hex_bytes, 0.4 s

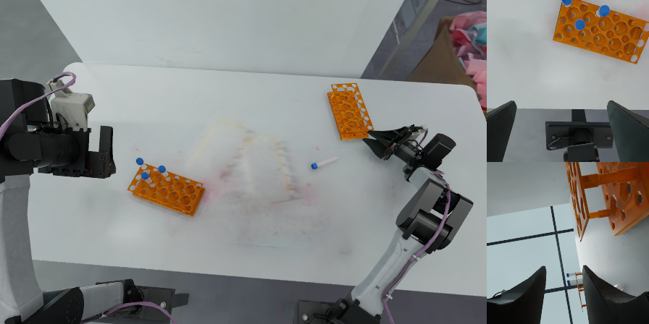R 429 771 470, -63 12 77, 0 99 -16, 36. L -325 532 247, 1 88 48, 100 3 -8, 87. Camera 854, 1 90 44, 100 -1 0

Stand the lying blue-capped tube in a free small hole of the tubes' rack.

72C7DE81164F8134C987C800800800800800800000
